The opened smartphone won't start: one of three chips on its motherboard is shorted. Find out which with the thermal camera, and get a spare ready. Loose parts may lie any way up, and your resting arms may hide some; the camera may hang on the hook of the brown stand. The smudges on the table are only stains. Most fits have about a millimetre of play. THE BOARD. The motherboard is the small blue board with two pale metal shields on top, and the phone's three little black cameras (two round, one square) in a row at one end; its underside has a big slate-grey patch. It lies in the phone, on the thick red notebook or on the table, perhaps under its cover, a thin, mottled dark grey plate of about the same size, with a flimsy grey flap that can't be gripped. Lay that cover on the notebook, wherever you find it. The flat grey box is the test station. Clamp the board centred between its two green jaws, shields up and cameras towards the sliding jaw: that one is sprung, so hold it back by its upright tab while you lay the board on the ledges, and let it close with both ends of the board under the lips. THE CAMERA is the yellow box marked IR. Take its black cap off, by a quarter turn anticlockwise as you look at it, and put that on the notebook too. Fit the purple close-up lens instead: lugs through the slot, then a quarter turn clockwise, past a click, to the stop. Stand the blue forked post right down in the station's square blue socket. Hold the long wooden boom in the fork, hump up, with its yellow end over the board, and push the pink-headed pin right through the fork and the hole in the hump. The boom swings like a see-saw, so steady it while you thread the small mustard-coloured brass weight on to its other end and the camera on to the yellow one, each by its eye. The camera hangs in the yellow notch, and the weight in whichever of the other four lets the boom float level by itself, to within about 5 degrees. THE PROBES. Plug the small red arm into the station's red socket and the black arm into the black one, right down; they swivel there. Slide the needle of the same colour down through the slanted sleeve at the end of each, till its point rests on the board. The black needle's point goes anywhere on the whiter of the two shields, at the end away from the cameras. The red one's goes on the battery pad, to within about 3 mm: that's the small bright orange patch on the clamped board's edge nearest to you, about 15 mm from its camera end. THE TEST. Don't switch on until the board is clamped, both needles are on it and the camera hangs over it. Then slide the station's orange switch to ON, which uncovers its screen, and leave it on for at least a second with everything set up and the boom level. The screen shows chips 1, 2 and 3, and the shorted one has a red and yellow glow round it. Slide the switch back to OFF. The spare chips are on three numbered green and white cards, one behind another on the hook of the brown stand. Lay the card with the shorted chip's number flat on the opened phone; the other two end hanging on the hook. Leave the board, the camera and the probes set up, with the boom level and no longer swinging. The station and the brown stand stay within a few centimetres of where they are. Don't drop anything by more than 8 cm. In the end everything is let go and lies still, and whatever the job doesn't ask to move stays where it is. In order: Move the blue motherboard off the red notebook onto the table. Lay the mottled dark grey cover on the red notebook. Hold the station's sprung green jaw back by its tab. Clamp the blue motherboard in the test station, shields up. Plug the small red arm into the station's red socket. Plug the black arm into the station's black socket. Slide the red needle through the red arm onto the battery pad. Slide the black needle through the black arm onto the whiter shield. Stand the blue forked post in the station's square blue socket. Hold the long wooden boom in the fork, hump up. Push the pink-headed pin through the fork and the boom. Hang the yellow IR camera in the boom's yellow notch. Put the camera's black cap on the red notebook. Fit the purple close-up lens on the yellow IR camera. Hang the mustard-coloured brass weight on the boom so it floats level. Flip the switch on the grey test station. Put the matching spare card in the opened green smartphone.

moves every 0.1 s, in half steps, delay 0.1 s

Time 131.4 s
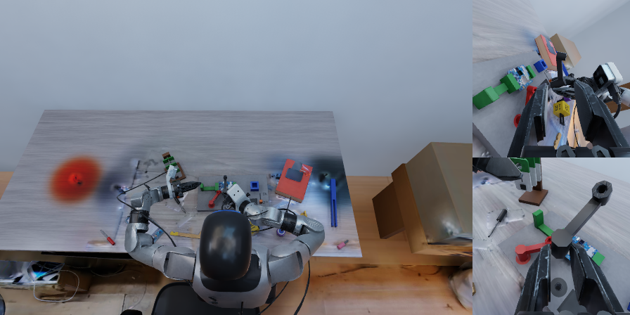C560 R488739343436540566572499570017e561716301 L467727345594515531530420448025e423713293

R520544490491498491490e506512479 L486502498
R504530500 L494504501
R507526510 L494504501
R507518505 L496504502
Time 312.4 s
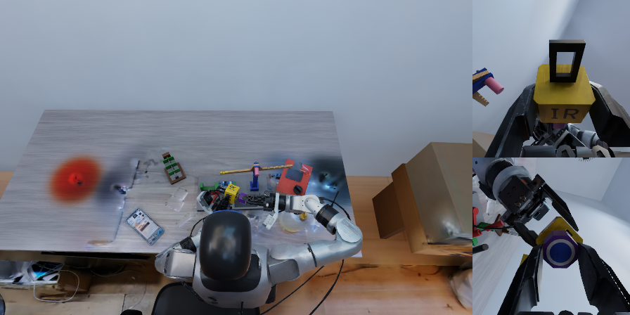C560 R506707325401501510497402481032e577685289 L501702328547420538472446421046e442735284

R494498501
R494498501
R494498501
R495496503
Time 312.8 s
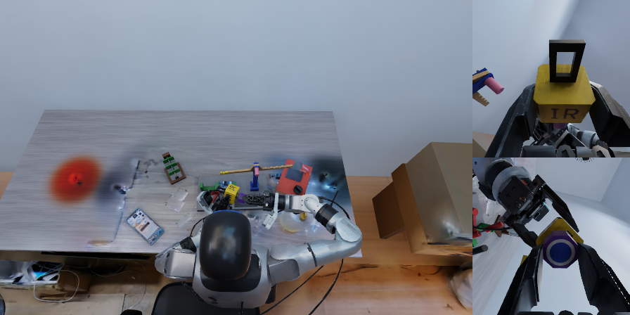C560 R505707325400501510497402481032e577685290 L501702328547420538472446421046e442735284

R493496503
R493496503
R493496503
R495496503
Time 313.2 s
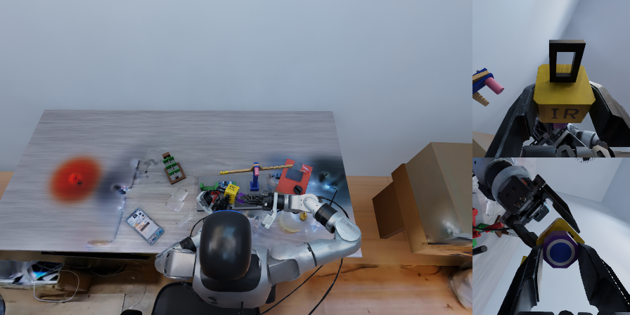C560 R504707325400501509497402481032e577686290 L501702328547420538472446421046e442735284

R493496503
R492496502
R491496504
R491496504 L504500498
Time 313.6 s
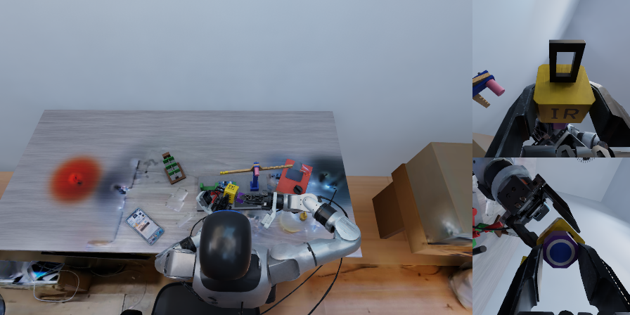C560 R504707325400501510497402481032e577686291 L500702328546420539472446421046e442735284

R491496504 L504500498
R500500500 L505500497
L507500497
L506500495
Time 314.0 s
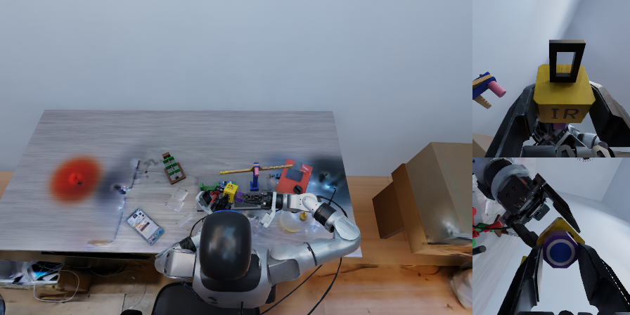C560 R504707326401501510497402482032e577686291 L500702329546420539473445421046e442735284

L505500496
L505500496
R502496499 L505500496
R506494499498498501490 L505500496
R506494499 L505500496
R504494498
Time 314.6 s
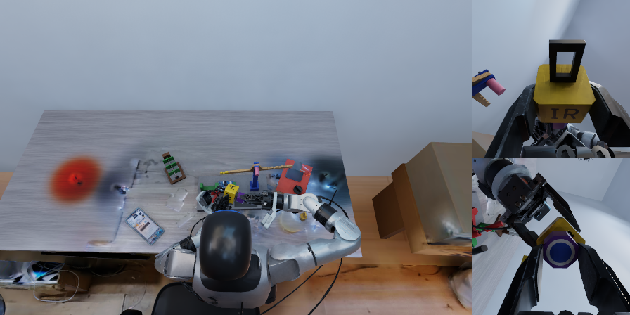C560 R504707325400501509497402482032e577686291 L501702328547420538472445421046e442735284

R502494499
R500494500
R501494502
R501494502
R501494502
R500494500
R500494500
R500494500
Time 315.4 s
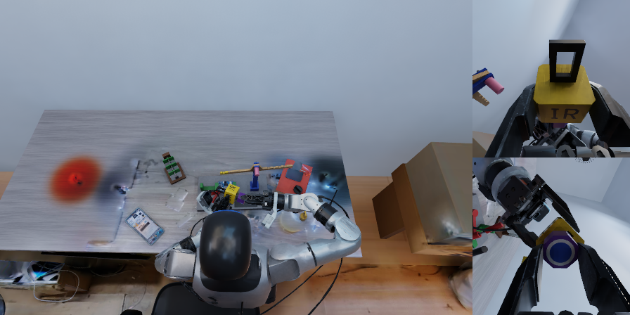C560 R505707325400501509497402482032e577686291 L501702328547420538472446421046e442735284

R501496502
R501496502
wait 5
R503500496
R506502495502502499490
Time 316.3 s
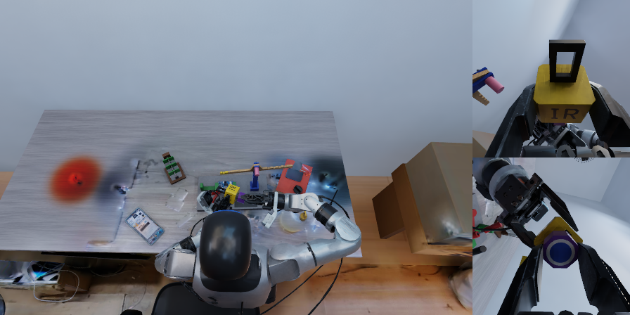C560 R505706325400501509498402482032e577685290 L501702328547421538472445421046e442735284

R505502497
R500504500
R495504498
R495504498
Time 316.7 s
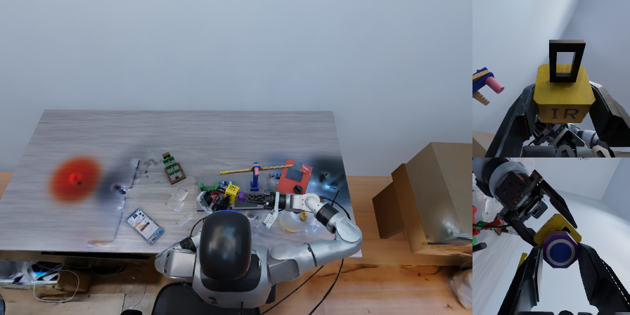C560 R506706326401501511497402482032e577685290 L501702328547421538472445421046e442735284

R495504498
R496504500
R494502501
R494502501
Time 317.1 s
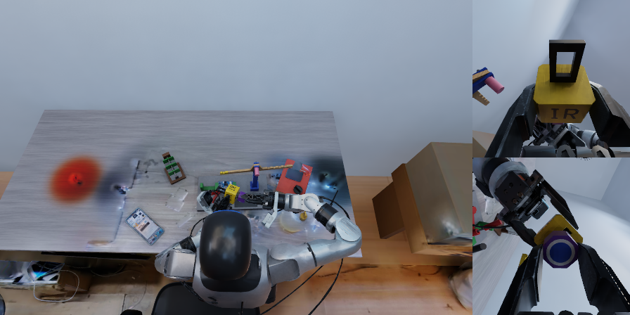C560 R505706326401501510497402481032e577685290 L501702328547421538472445421046e442735284

R496502500
R496502502
R495502503
R493502503
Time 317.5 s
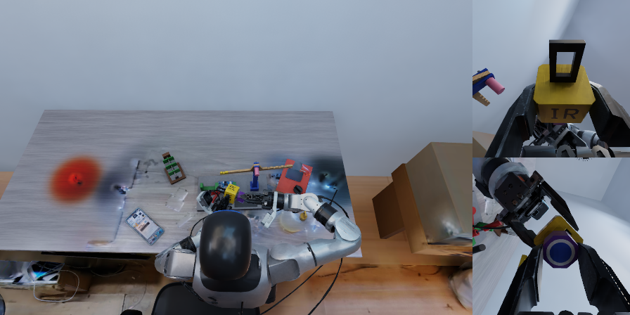C560 R504706326400501510497402481032e577686291 L501702328547421538472445421046e442735284

R493502503
R495502503
R496502502
R496502502
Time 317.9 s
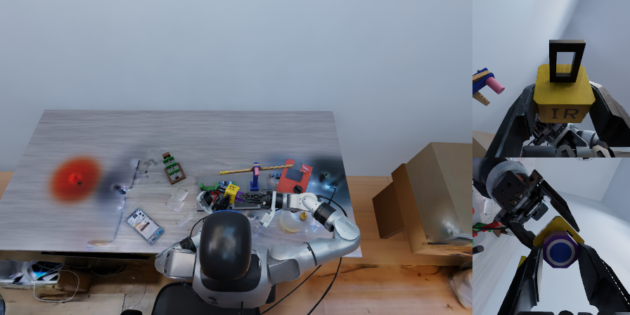C560 R503706326400501510497402481032e577686291 L501702328547421538472445421046e442735284

R496502502
hold
hold
hold
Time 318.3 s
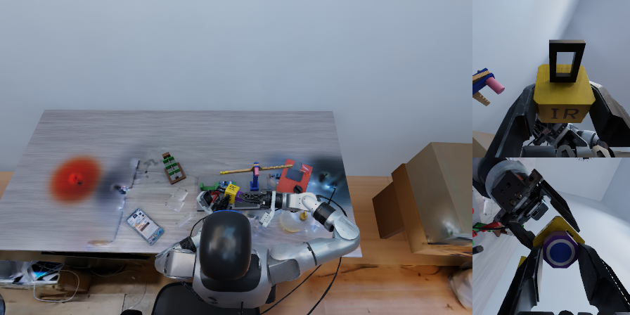C560 R503706326400501510497402481032e576686292 L501702328547421538472445421046e442735284

R498500501485500505490
R500496500470500512490
R502496499460500517490
R502496499458500518490
R502498499458498518490
